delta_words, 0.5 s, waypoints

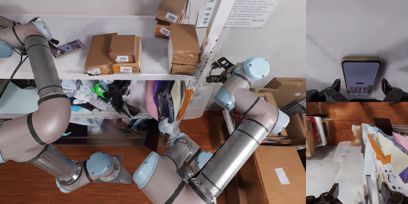R 350 654 506, 0 86 50, -100 3 -4, 88. L -488 618 688, 53 77 37, -58 0 82, 88. Camera 1186, 2 87 50, 100 -2 0

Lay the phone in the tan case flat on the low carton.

L right 11 down 15 away 7 close 41
